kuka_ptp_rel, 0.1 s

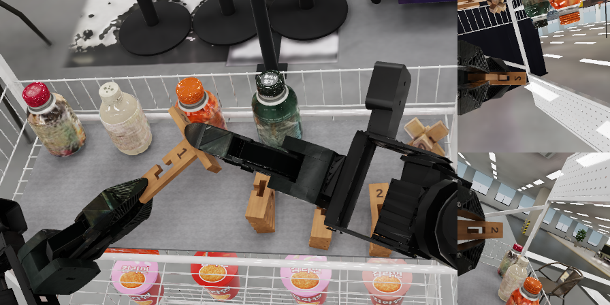R joints -29 -31 34 -77 -93 41 24, 547 -7 206, 39 92 -6, 38 -22 -90, 24. L joints -20 32 -48 -65 108 20 -58, 499 63 167, 50 -77 39, -37 21 90, 8. Camera 151 -202 733, 56 24 -79, 14 -97 -19

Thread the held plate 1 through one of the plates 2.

R: PTP_REL {A1 0.10, A2 -0.28, A3 -0.18, A4 -0.40, A5 -0.09, A6 0.05, A7 -0.14}
R: GRIP(0.0)
L: GRIP(0.0)
